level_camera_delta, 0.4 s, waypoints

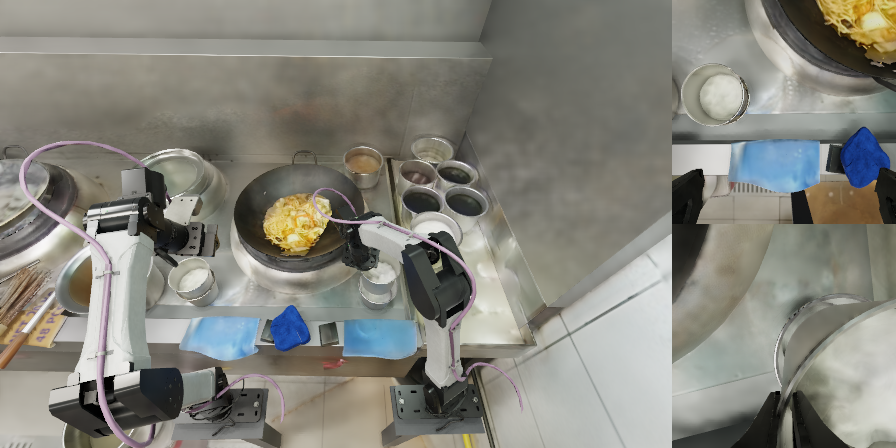R 86 787 495, 13 97 22, 97 -8 -24, 6. L -316 551 398, 1 89 46, 100 -1 -1, 90. Camera 917, 0 77 64, 100 -1 0

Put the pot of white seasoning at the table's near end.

R500478507507500501494 L500500500
